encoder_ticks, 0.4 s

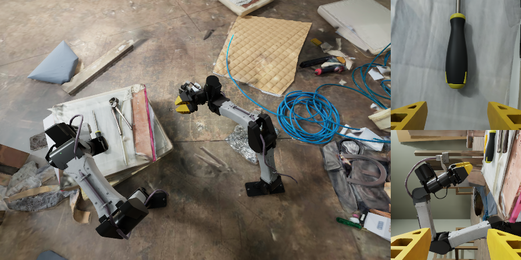R joints 31 128 103 28 -79 94, 376 104 279, -34 94 2, -3 1 -100, 49. L joints 38 71 79 -70 5 17, 228 471 248, 43 23 -88, 35 -93 -7, 52. Camera -43 80 902, 42 -6 -90, -11 -99 1
2396,3508,3221,2371,1146,3122,49,2483,2851,2943,1253,2106,2245,52

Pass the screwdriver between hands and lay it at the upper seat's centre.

2396,3508,3221,2371,1146,3122,49,2495,2818,2942,1244,2121,2263,52
